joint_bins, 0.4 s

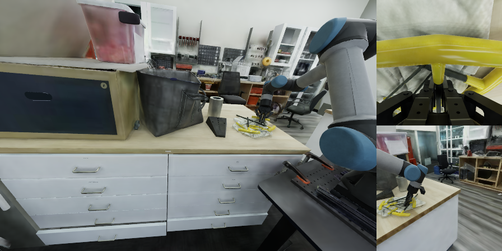R joints -213 -48 81 -89 -84 10, 559 -171 40, -40 39 -83, -70 -71 0, 7. Camera 21 714 386, 79 -41 -45, -42 -90 9

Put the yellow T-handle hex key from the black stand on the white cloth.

128 128 128 128 128 128 0
